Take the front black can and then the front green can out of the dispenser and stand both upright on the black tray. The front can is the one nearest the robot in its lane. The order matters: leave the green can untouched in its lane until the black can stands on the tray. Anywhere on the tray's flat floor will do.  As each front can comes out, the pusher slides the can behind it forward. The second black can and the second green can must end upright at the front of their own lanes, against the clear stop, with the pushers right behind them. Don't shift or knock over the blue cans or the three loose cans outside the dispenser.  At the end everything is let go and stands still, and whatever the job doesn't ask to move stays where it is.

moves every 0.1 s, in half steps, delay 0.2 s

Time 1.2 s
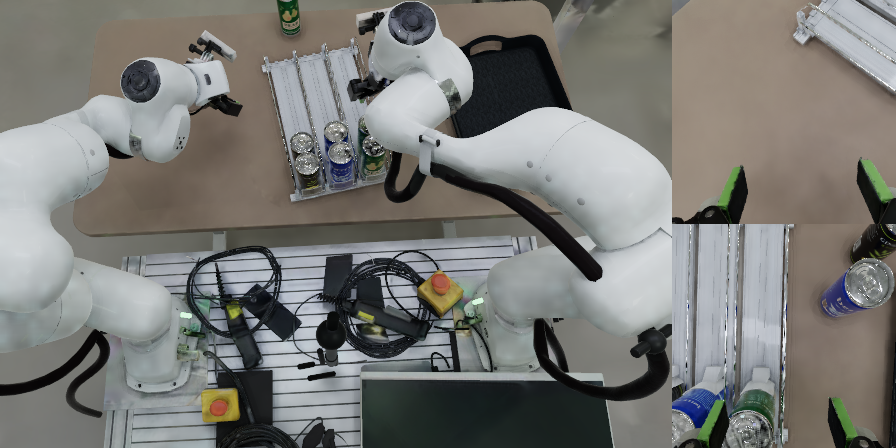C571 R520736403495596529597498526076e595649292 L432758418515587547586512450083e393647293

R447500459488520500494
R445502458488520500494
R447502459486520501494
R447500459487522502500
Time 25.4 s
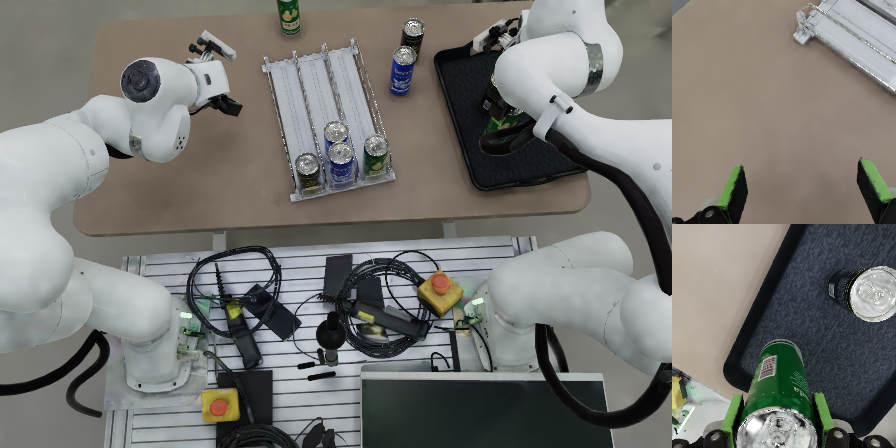C571 R590738394500600499576500565053e612653278 L432758418515587547586512450083e393647293

R525538514
R519538511
R512536507
R507532504
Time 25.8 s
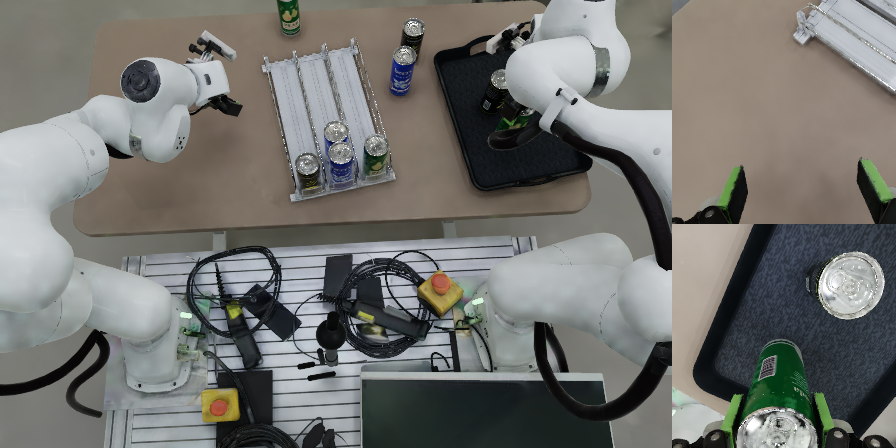C571 R596746397500600499576500565053e612652281 L432758418515587547586512450083e393647293

R503518504
R501516503
R503518504
R502520501
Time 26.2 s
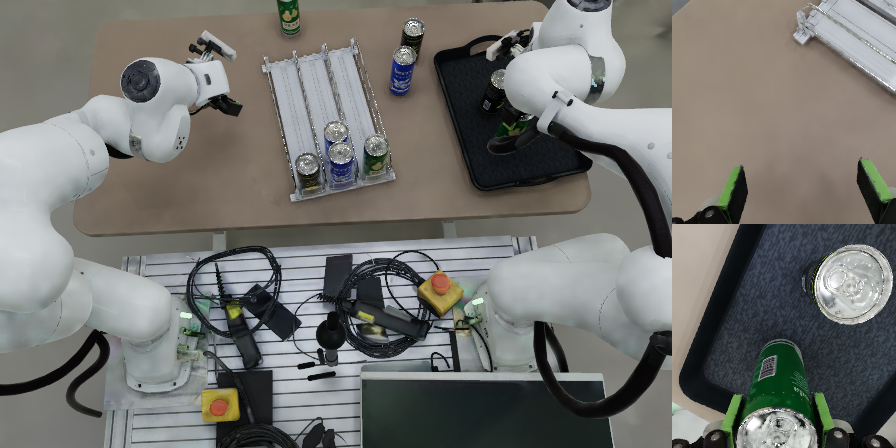C571 R597750397500600499576500565053e611651283 L432758418515587547586512450083e393647293

R502516501
R500512500
R502514501
R501516503
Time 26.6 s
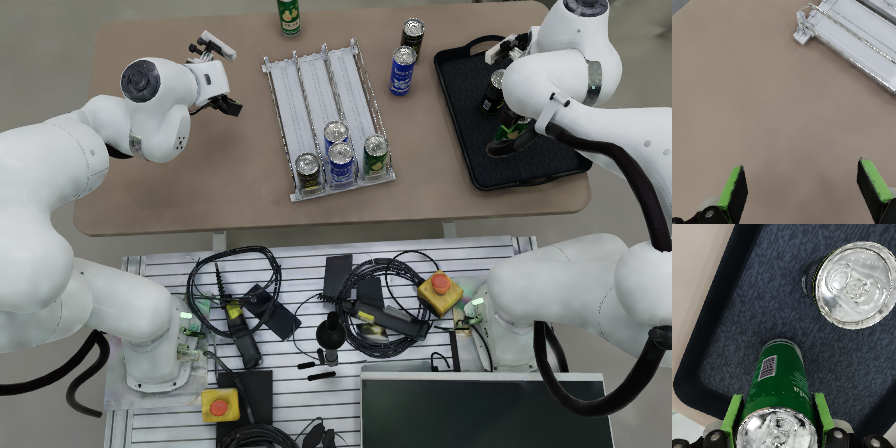C571 R597753397500600499576500565053e611651284 L432758418515587547586512450083e393647293

R501516503
R499510502
R500504500
R500504500
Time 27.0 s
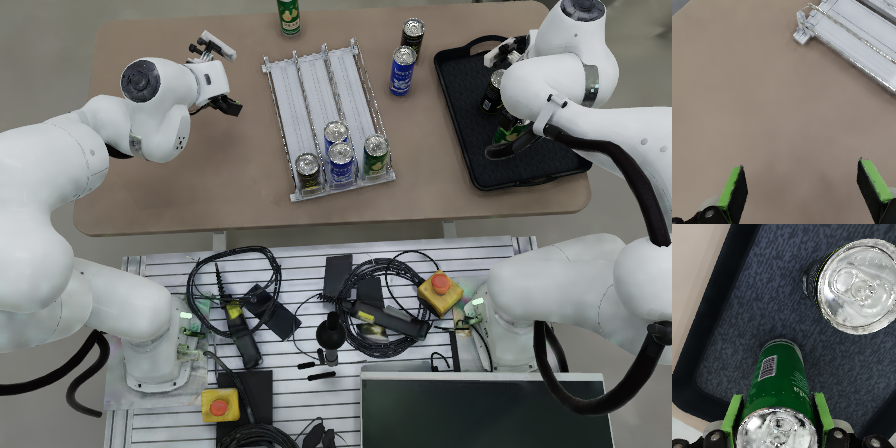C571 R597755397500600499576500565053e611651285 L432758418515587547586512450083e393647293

R500504500
R500504500
R500504500
R500504500
R500504500
R500504500
R500504500502500501530
R500504500502500501530
R500502500500500500530
R501500498500500500524
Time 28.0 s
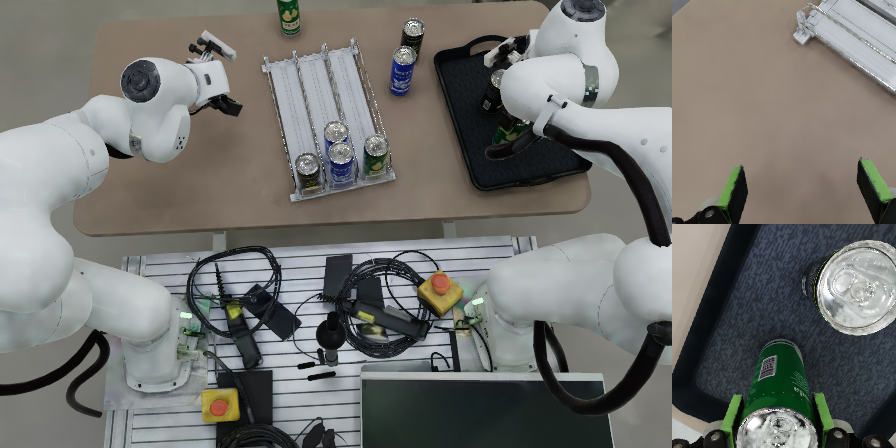C571 R597756398500600500576500565059e611651285 L432758418515587547586512450083e393647293

R500476500500500500516
R500456500500500500507
R499420497
R497404496
